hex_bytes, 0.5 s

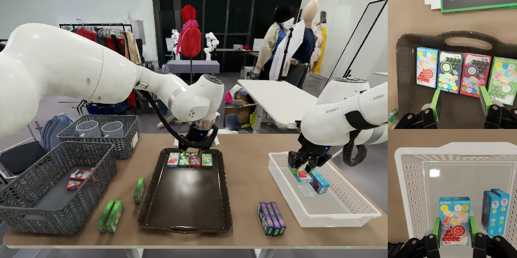R 395 455 469, -1 100 9, 100 0 4, 45. L -8 466 585, -19 97 16, 97 16 18, 58. Camera 532, 0 51 86, 100 0 0

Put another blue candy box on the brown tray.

8616496668098018257AC7F66167A080C7ED6E7512
